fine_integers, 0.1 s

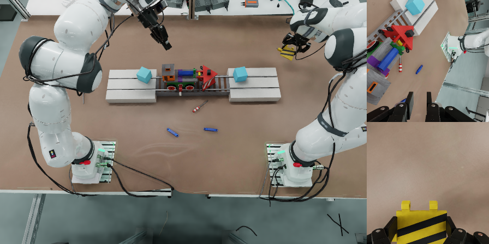R 607 -573 113, 10 14 -98, -41 -89 -17, 75. L 434 110 353, -54 -55 -63, -46 -44 77, 23. Camera -248 14 1157, 36 2 -93, 1 -100 -2
60705,-57321,11274,-29086,6447,-989,7523,43407,11037,35347,21099,-8864,-3947,2298

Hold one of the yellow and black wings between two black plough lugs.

56970,-50046,14564,-28033,8345,-1059,3486,44569,6853,35863,20332,-7541,-6195,2257
